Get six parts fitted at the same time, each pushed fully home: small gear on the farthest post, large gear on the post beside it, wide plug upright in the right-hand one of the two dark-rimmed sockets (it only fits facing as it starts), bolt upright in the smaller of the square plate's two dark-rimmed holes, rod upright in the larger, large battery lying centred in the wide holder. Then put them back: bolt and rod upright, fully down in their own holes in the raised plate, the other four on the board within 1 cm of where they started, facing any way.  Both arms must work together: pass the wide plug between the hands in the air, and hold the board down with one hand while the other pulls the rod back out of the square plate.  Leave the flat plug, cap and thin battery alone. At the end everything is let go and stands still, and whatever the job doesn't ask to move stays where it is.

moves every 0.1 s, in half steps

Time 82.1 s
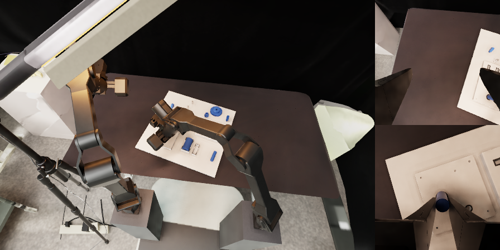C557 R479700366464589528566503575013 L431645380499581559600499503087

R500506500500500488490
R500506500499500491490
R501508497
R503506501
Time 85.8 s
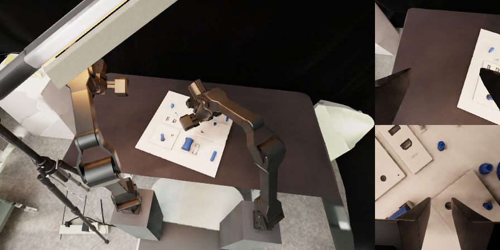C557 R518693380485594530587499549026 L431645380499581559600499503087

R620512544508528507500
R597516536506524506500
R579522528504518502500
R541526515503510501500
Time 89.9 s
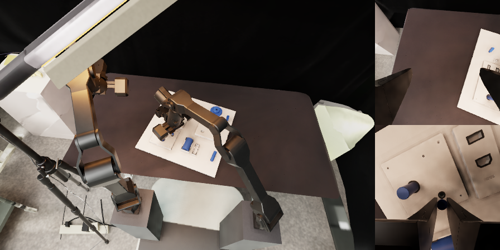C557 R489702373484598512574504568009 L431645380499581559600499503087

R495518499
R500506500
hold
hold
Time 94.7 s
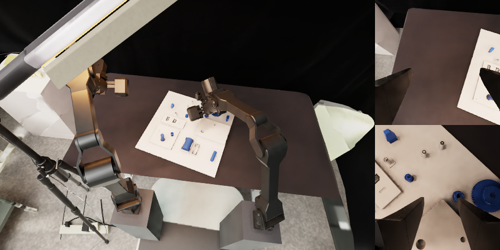C557 R528697400479586548593501538043 L431645380499581559600499503087

R603494575511526503500
R583498560509522504500
R566506547506518503500
R533516525504510502500
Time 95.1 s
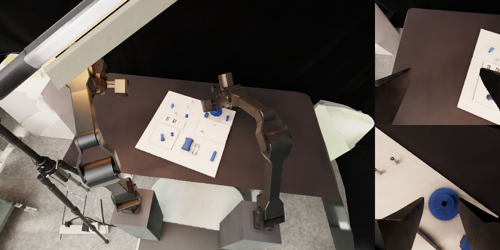C557 R543697410485582554597501526043 L431645380499581559600499503087

R514524513
R502516503
R500508500
hold
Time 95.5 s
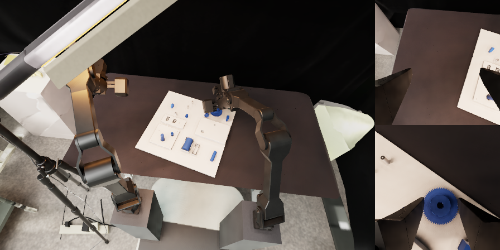C557 R545700411486582555597501524043 L431645380499581559600499503087

hold
R500508500
R498518501
R498528501
R498534501
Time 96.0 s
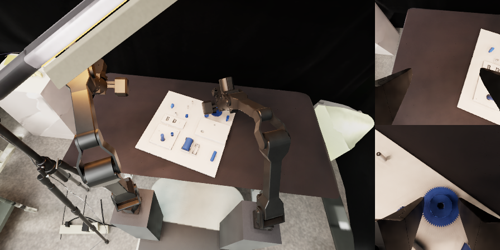C557 R545704411485582555597501524043 L431645380499581559600499503087

R500530500
R497520499
R500508500500500500460
R501502502500500500460
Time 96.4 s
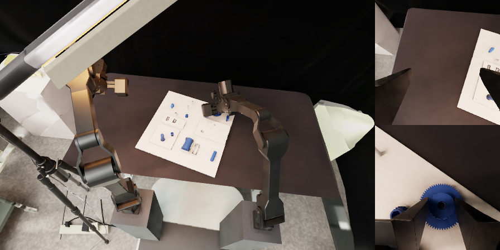C557 R544707411485582555597501524030 L431645380499581559600499503087

R498500501500500500471
R500500500500500500472
R500500500500500500472
R500500500500500500472
R498484501
R497468499
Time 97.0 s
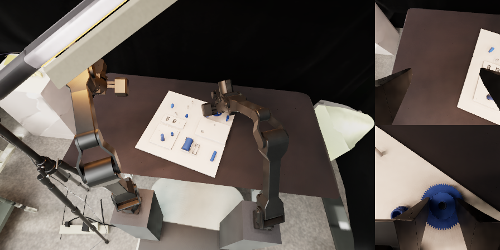C557 R544706411485582555597501524029 L431645380499581559600499503087

R471452503500496500490
R448446507500492500490
R407458510500484500490
R383478514502480499490
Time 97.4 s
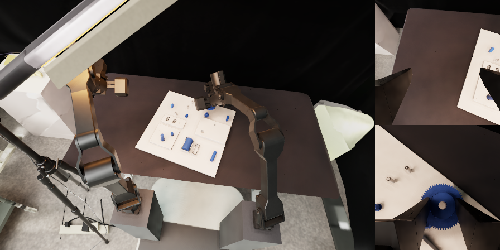C557 R531697413481582554595501531029 L431645380499581559600499503087

R377486515502478499490
R383486514500480500490
R410500513500484500490
R432514509500488500490
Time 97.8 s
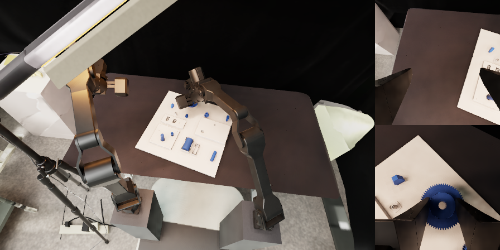C557 R510697416475582551590501543029 L431645380499581559600499503087

R464526505500494500490
R488526503
R498518501
R500508500
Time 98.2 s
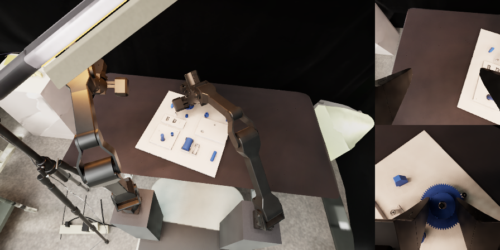C557 R507702417474582551590501544029 L431645380499581559600499503087

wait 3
R499500498
R500504500
R500508500
R501510502
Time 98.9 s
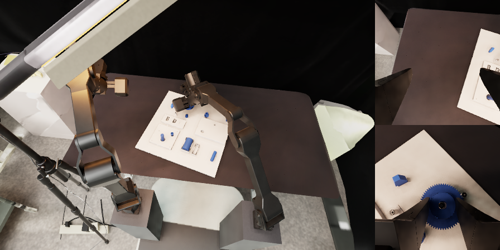C557 R507702417474582551590501544029 L431645380499581559600499503087

R501508502
R500510500
R498506501
R500508500
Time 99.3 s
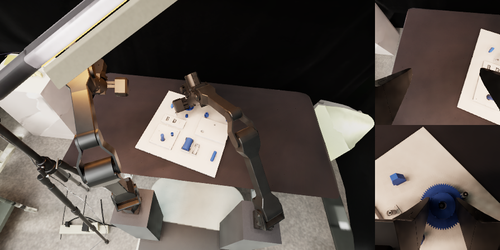C557 R507704417474582551590501544029 L431645380499581559600499503087

R501508502
R500510500
R498510501
R500510500
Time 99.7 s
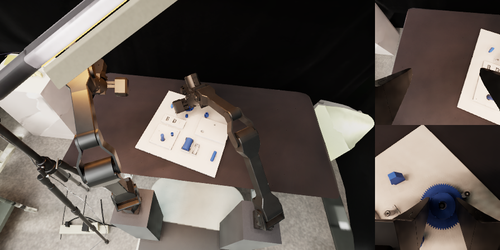C557 R507705417474582551590501544029 L431645380499581559600499503087

R502508499
R499510498
R501510502
R501508502
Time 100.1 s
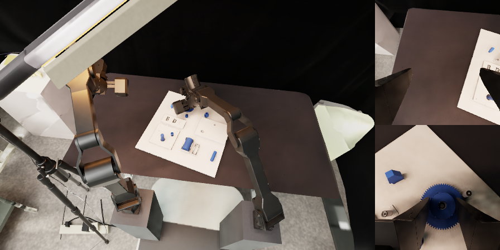C557 R507707417474582551590501544029 L431645380499581559600499503087

R501508502
R500506500
R502504499
hold
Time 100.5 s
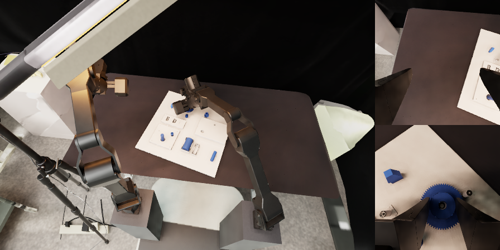C557 R507707417474582551590501544029 L431645380499581559600499503087

hold
R501502502500500500514
R501502502500500500514
R500502500500500500513
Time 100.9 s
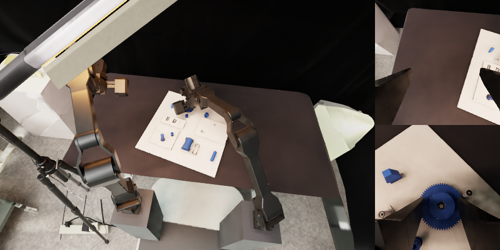C557 R507708417474582551590501544042 L431645380499581559600499503087

hold
R503480498
R507462496
R532458484505512501488
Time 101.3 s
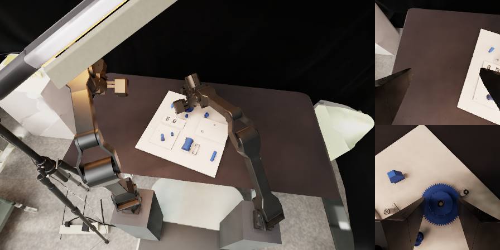C557 R509704416474582551590501544036 L431645380499581559600499503087

R557460471508522502488
R584474458509534504500
R598478453510538506505
R584488458509532504500
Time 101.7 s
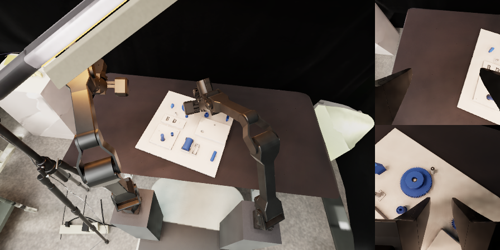C557 R525698408485577561597501523027 L431645380499581559600499503087

R567494468506526503500
R537508483504514502500
R515520494503506501500
R503516498
